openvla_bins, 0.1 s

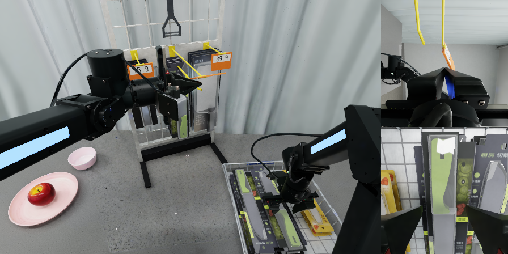R 306 278 648, 2 81 59, -100 4 -3, 66. L 14 -98 449, 93 -21 29, 0 -81 -59, 0. Camera 709, -1 -80 -60

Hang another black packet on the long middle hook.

128 129 129 128 128 128 197 128 128 128 128 128 128 0
